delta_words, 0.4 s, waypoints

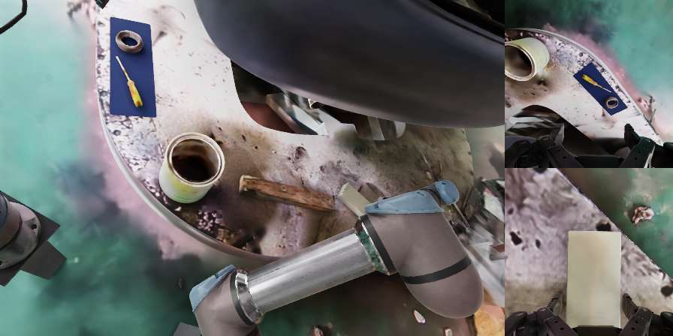R 878 830 309, 1 100 0, -58 0 -82, 88. L -152 405 500, 26 86 44, -88 3 47, 88. Camera 847, 35 83 43, 92 -39 0

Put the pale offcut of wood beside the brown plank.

R down 3 tipaway 0 close 55
